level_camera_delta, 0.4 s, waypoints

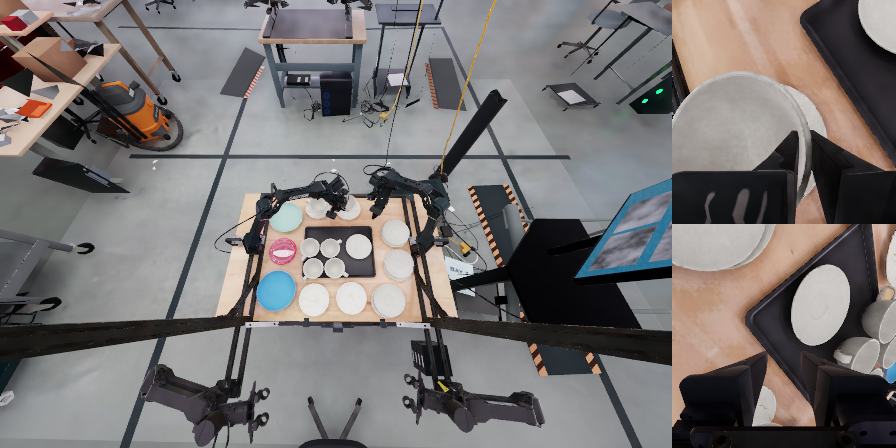R 211 926 460, -27 83 -48, -43 -56 -71, 30. L 42 943 516, 56 83 -5, -44 25 -86, 7. Camera 1055, 0 91 41, 100 0 0

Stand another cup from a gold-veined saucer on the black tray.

R500500500500500500501 L438517407499550503493
